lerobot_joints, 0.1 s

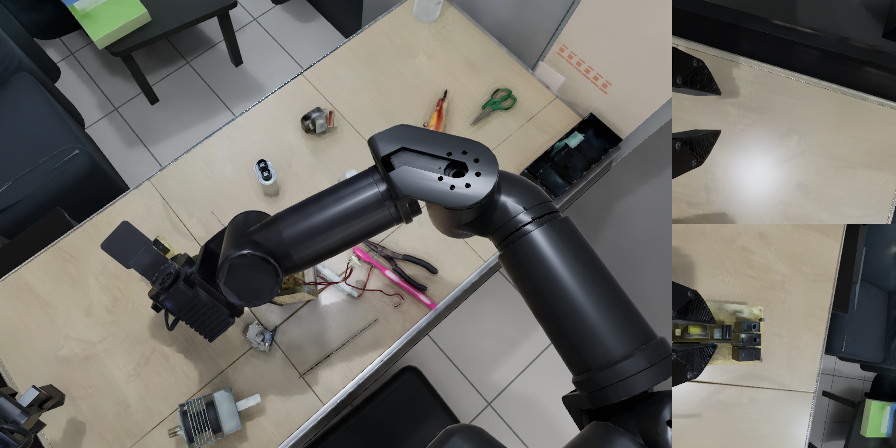R joints 90 -169 -78 -87 -133 15 -62, 533 109 101, 54 15 -83, 27 -96 1, 17. L joints -90 74 -89 -102 158 41 74, 443 361 132, 17 6 -98, 32 -95 0, 32. Camera 212 -8 904, 26 -19 -95, -59 -81 0
{"right_j1.pos": 89.5, "right_j2.pos": -168.9, "right_j3.pos": -78.4, "right_j4.pos": -87.3, "right_j5.pos": -132.9, "right_j6.pos": 14.9, "right_j7.pos": -61.6, "right_grip.pos": 17, "left_j1.pos": -90.1, "left_j2.pos": 74.3, "left_j3.pos": -89.4, "left_j4.pos": -102.1, "left_j5.pos": 158.1, "left_j6.pos": 40.9, "left_j7.pos": 74.1, "left_grip.pos": 31}

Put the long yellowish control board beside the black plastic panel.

{"right_j1.pos": 87.4, "right_j2.pos": -168.0, "right_j3.pos": -83.7, "right_j4.pos": -88.9, "right_j5.pos": -136.0, "right_j6.pos": 17.1, "right_j7.pos": -66.8, "right_grip.pos": 0, "left_j1.pos": -90.1, "left_j2.pos": 74.3, "left_j3.pos": -89.4, "left_j4.pos": -102.1, "left_j5.pos": 158.1, "left_j6.pos": 40.9, "left_j7.pos": 74.1, "left_grip.pos": 31}
